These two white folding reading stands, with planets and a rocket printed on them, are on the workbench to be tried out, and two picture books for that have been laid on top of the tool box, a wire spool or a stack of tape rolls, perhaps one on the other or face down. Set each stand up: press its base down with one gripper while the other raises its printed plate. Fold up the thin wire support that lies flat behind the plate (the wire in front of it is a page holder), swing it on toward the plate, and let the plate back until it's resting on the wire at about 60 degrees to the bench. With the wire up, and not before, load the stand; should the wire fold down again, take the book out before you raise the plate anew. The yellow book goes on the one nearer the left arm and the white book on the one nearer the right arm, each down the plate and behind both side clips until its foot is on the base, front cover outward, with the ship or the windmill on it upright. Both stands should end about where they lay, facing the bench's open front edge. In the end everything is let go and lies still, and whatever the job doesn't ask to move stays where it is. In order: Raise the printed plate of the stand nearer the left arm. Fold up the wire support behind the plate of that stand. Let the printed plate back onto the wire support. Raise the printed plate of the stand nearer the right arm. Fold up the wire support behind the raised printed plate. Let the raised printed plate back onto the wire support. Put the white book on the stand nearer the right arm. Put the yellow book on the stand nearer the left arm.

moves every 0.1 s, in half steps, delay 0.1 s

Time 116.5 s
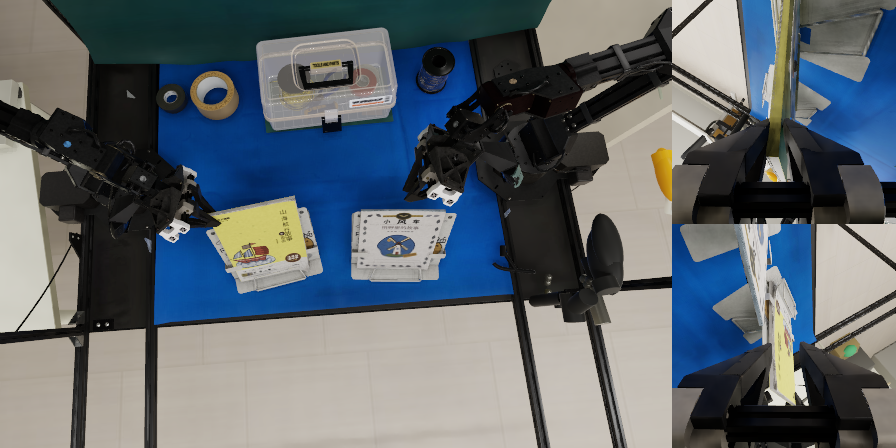C578 R532669297456579457497451413019 L443687289562572469485550586008

L500500502500502500509
hold
hold
hold
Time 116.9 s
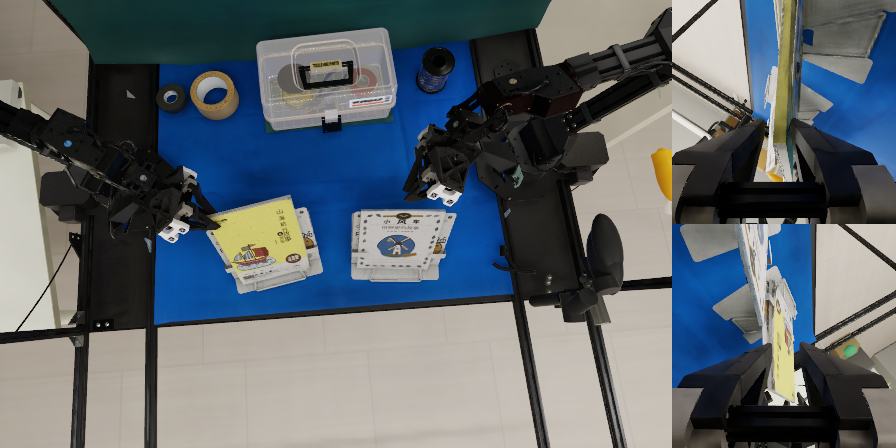C578 R532669297456579457497451413019 L443687289562572468486550585018

hold
hold
hold
hold
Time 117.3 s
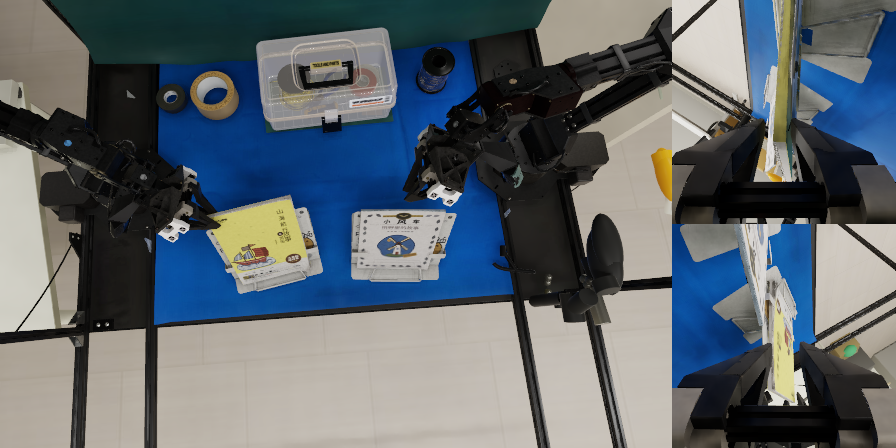C578 R532669297456579457497451413019 L443687289562572468486550585018

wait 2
L498500500
L490488505
L481476510
L471462516
L466450519
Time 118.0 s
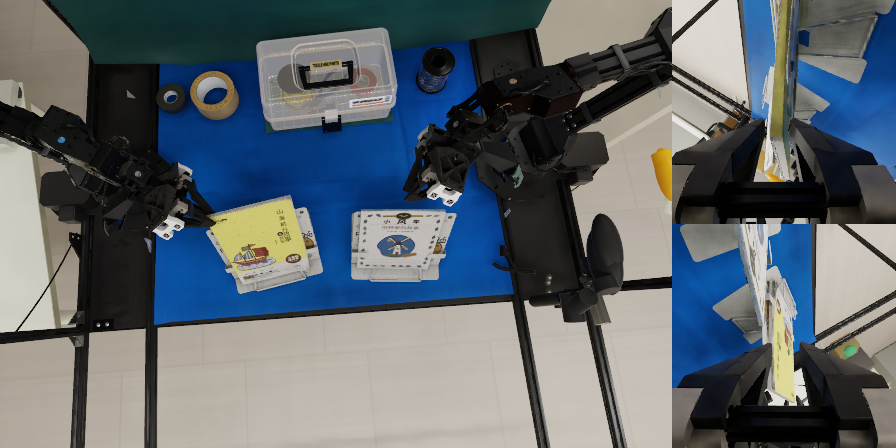C578 R532669297456579457497451413019 L439685291561573468485550586018

L473452516
L483460511
L494474503
L500482498
